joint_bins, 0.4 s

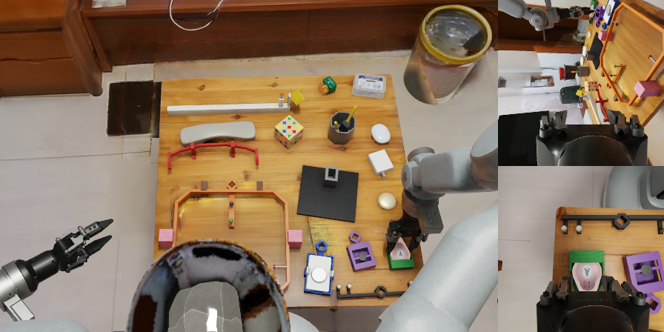R joints 37 55 -142 86 -38 35 -4, 335 -404 24, -24 0 -97, -5 100 1, 45. L joints 26 16 74 -117 45 -12 -42, 308 260 244, 61 -73 -30, -19 23 -95, 66. Camera -64 -32 1318, 44 0 -90, 0 -100 0

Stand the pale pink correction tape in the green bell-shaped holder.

129 130 125 129 130 127 130 157 128 128 128 128 128 128 128 167
